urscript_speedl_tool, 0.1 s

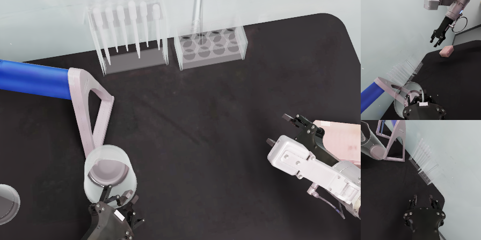R 180 782 328, -45 50 74, 51 -54 67, 44. L -90 833 225, 47 29 83, 64 54 -55, 7. Camera 1002, 0 91 41, 100 0 0

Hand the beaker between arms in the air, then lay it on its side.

speedl(in_tool([0.100, -0.073, 0.012, 0.15, 0.36, -0.26]), a=5) # right
rq_move(112) # right
speedl(in_tool([0.050, 0.036, 0.066, -0.05, 0.28, 0.37]), a=5) # left
rq_move(255) # left
